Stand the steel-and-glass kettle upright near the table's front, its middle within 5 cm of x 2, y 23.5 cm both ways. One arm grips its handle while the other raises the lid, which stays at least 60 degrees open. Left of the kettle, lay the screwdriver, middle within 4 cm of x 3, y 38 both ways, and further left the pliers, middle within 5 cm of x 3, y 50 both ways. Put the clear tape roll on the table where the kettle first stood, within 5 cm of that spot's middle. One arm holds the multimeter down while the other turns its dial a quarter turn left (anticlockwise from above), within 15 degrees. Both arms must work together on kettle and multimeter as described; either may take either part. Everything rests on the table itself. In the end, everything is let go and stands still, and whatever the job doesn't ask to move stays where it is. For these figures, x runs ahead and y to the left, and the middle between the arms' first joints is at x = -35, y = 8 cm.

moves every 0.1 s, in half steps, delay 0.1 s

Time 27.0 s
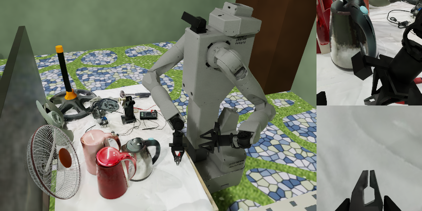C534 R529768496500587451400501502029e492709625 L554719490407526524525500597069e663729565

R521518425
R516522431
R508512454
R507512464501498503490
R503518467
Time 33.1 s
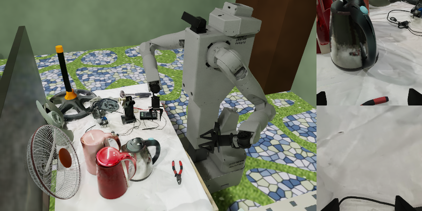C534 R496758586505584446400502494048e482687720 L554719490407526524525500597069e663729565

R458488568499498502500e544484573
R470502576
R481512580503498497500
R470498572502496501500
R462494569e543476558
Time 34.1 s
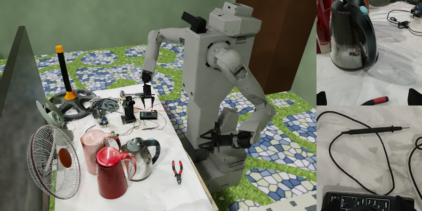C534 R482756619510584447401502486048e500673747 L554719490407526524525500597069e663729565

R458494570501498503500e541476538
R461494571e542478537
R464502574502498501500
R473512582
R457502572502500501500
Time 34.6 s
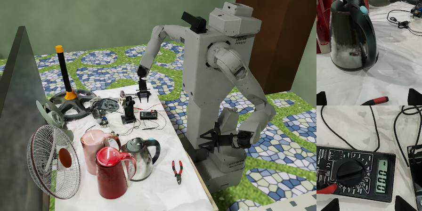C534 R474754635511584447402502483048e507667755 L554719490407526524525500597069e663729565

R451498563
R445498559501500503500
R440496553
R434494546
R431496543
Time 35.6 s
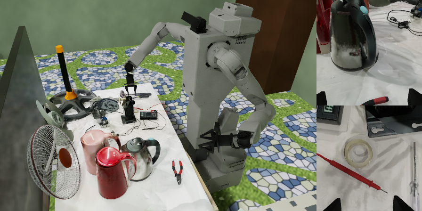C534 R446755659511585448402502482045e509663757 L554719490407526524525500597069e663729565

R430496530
R429498532499500502495
R432498529499500502495
R454498515e491518490
R471512504e491522488
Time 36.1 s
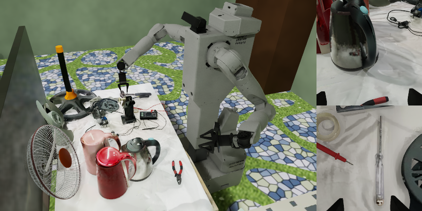C534 R430755667510585448402500482040e505665754 L554719490407526524525500597069e663729565

R485532501
R501554504
R500534500
R495516496
R495514496
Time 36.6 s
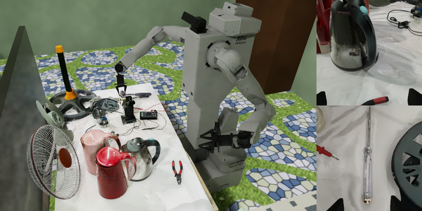C534 R429761667511585448402501481040e503669752 L554719490407526524525500597069e663729565

R497514497
R498514493
R500516494
R501518496
R501516498
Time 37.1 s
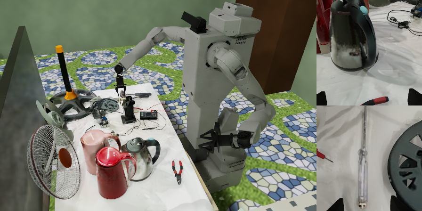C534 R428764665510585448402500481040e502670751 L554719490407526524525500597069e663729565

R501510498
R498504499
hold
hold
R504528489500502500494
R508554479500502500494
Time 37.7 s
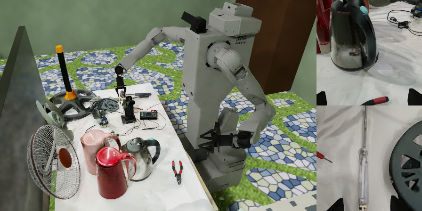C534 R427766665509585448402500482038e502672749 L554719490407526524525500597069e663729565

R518570475501500498494
R520570473
R509550482
R502534490
R499516496499502502468
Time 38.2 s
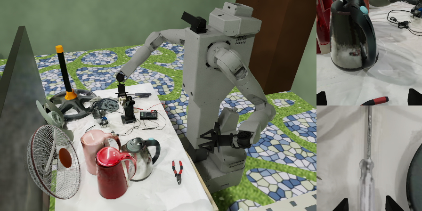C534 R430780660510585448402501482032e499678745 L554719490407526524525500597069e663729565

R498504499499502502468
R499500502500500500483
R501500504500500500487
R499500502500500500487
R499500502500500500487
R501484503
R501466503
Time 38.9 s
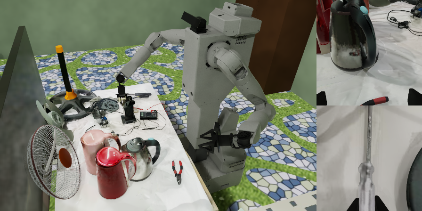C534 R430780660510585448402500482013e500677746 L554719490407526524525500597069e663729565

R508448507
R510440508
R514434509
R516438510
R510462508
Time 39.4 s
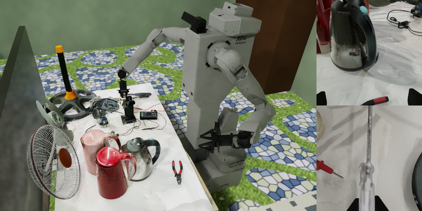C534 R435769662510585448402501482013e503672750 L554719490407526524525500597069e663729565

R501484503
R497494497
R498496495
R498496495
R498496495
R498496495
R497498497
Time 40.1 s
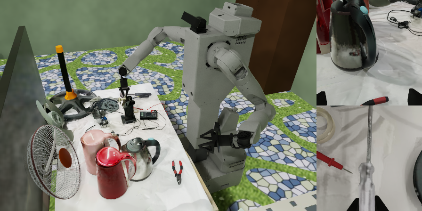C534 R435767663510585448402501483013e505670752 L554719490407526524525500597069e663729565

hold
hold
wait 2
R528492504500508500490
R557488508500516500490
R579486516501516498490
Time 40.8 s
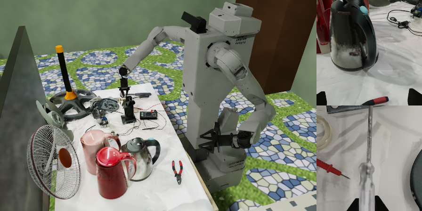C534 R439763660506584446401499488013e507668754 L554719490407526524525500597069e663729565

R583492530503518497490
R583494524503518497490
R582490515501516498490
R576492496501514498490
R573494480501512496490
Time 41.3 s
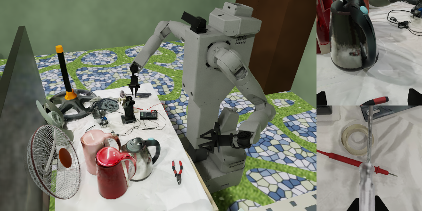C534 R456760663497585447400499504013e517660762 L554719490407526524525500597069e663729565

R558496457501506498490
R547498441
R536502430
R536502426
R534502423
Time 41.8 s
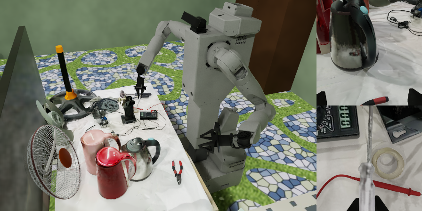C534 R466760650496585448400499507013e516662761 L554719490407526524525500597069e663729565

R536502426
R533502427
R534502425e478550473
R534500425e479556471
R540506425e478558467
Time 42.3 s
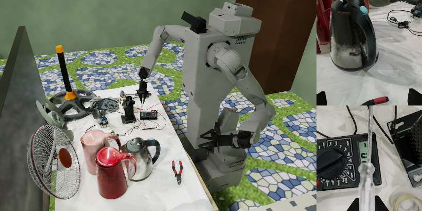C534 R470758633494585448400498508013e509671755 L554719490407526524525500597069e663729565

R551512423500498494490
R547508423
R534502425
R532500424
R536502426
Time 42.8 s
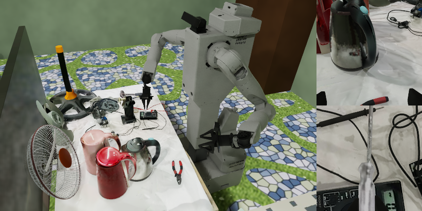C534 R479759615496585448400500507013e503684745 L554719490407526524525500597069e663729565

R537504426498500499490
R537504426
R539506427499502497490
R539506427
R540508425499502497490e479546439
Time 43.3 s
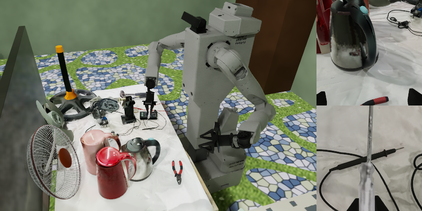C534 R486760598494585448400499509013e498697733 L554719490407526524525500597069e663729565

R541510428e478542437
R536510430498502499490
R527504427497506501490
R533508427e485540431
R549518430499504496490e484536428
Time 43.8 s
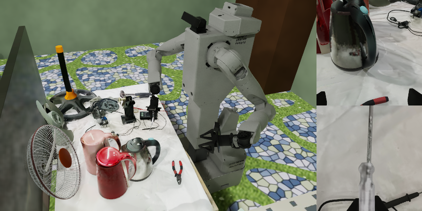C534 R494762581492585448401499514013e496708717 L554719490407526524525500597069e663729565

R542514430499504497490
R523502425497506503490
R535510428498506499490
R549518430501506496490e496532424
R551520431501504496490e490522422
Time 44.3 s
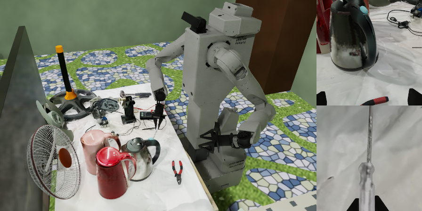C534 R503765565490585449402500520013e495718700 L554719490407526524525500597069e663729565

R537508428498504499490
R517498423496508505490
R534510429498506499490e498518423
R548520432499504496490e495510421
R544518433501502498490
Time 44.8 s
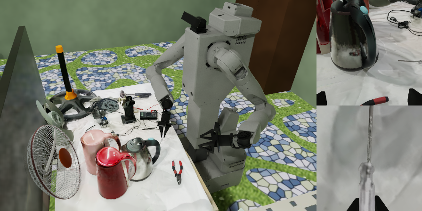C534 R513770549490586450403502524013e495723681 L554719490407526524525500597069e663729565

R518506426497506503490
R527516427e498504423
R530524434e492496427
R517516459
R504504461
